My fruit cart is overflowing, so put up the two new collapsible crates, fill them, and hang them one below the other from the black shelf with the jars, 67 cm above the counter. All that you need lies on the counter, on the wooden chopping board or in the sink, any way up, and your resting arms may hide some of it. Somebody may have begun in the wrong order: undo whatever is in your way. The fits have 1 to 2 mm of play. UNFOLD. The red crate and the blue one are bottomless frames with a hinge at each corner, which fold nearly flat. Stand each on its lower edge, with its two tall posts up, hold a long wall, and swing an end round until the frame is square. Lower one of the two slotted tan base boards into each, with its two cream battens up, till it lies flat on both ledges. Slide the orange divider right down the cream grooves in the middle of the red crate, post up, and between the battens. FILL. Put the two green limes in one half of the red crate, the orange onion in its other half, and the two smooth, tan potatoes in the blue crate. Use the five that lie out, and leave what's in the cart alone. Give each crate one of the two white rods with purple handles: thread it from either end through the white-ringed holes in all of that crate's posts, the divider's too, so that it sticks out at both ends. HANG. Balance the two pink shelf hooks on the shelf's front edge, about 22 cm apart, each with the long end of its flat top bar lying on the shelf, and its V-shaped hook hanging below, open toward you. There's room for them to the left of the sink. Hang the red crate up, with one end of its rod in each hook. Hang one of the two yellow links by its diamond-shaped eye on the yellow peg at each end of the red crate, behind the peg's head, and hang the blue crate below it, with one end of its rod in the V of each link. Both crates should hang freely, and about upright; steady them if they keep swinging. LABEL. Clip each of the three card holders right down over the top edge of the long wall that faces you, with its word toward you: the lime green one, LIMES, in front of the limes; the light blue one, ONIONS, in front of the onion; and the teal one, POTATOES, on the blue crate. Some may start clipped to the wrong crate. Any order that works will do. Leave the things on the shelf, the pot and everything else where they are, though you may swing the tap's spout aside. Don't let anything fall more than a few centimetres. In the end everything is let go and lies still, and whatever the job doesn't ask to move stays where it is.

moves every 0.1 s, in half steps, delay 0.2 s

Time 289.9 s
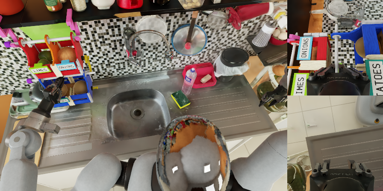C557 R658710369500600500400500500048e610593303 L414653378526492596498600508010e411664214

L490518528
L493524522
L495524518
L495518516
L495514516
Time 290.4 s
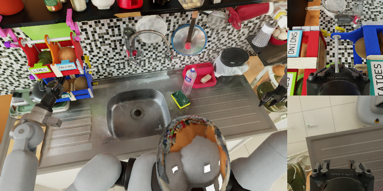C557 R658710369500600500400500500048e610593303 L412658385526493596498600508010e404664221

L495512516
L497504510
L498498504
hold
hold
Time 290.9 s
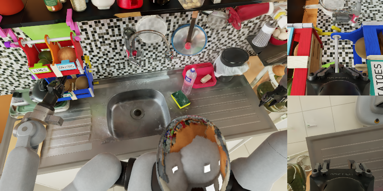C557 R658710369500600500400500500048e610593303 L412661388526493596498600508010e402665223

hold
L500498502500502500515
L500498500500500500515
L500500500500500500513
L502508500
L502510500
L502510500
